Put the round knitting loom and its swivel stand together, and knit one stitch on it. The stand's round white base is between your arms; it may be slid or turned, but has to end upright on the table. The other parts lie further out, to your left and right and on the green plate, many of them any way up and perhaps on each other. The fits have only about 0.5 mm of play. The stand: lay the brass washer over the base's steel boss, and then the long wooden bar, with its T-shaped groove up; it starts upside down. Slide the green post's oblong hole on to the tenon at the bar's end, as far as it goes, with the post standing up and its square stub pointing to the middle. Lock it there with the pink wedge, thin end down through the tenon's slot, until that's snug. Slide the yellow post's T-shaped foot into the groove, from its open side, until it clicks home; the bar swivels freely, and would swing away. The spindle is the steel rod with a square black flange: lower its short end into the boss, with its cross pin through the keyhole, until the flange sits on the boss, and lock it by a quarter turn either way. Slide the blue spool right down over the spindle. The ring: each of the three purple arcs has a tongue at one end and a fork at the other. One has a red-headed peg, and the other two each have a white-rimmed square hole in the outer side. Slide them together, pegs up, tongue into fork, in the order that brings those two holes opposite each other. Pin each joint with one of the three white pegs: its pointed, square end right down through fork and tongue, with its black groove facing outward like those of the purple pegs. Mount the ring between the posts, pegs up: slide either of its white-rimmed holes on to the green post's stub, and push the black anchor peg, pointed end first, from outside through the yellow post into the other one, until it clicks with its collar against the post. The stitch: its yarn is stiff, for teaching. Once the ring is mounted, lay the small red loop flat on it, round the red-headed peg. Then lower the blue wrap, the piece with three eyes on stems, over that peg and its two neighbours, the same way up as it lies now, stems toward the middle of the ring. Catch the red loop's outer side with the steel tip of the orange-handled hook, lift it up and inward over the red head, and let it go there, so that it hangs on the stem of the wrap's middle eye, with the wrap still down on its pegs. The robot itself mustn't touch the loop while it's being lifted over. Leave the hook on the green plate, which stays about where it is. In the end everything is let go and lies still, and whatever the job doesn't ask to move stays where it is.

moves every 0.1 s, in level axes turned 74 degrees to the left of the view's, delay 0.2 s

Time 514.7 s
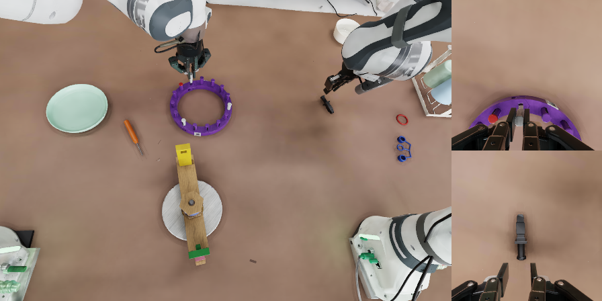C514 R532574494507600506433500574032e444428465 L502573614503600501565499424014e400460660

L495498500
L496499500
L496498499
L497497499
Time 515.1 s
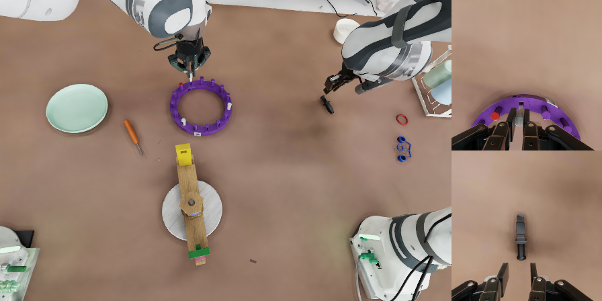C514 R532574494507600506433500574032e444428465 L502572614503600501565499424014e399459660

L499497498
L500498498
L501499498
L501500498
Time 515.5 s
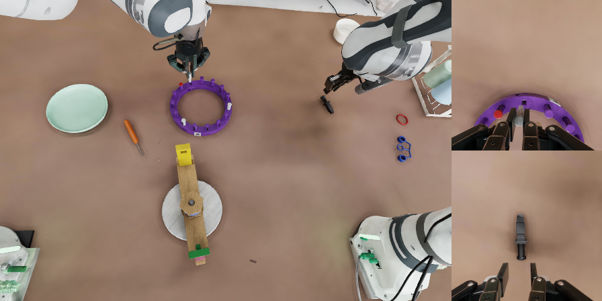C514 R532574494507600506433500574032e444428465 L501571614501600502565501424014e399459660

L501500498
L501500498
L501500498
L501500498
L501501498
L501501498
L501502498
L501502498
L501502499
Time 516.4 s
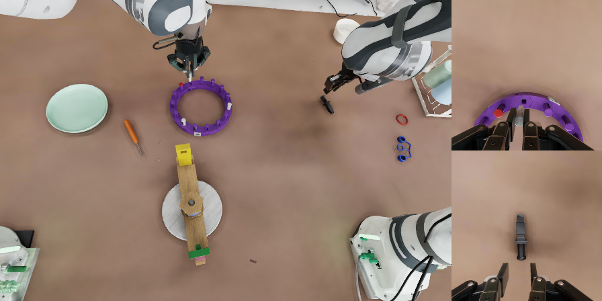C514 R532574494507600506433500574032e444428465 L501571614501600502565501424014e399459660

L501501499500507500490
L501500499500515500490
L501498499499526500490
L502496501499534500490
L503495503499540500490
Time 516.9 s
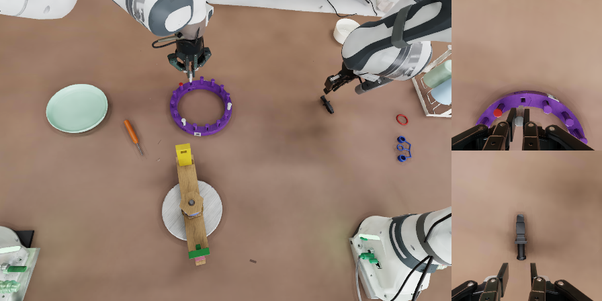C514 R532574494507600506433500574032e444428465 L501570613501600501557500418014e399459661

L503494506500544499490
L503493507501546499490
L503493507502547499490
L502493506502547499490
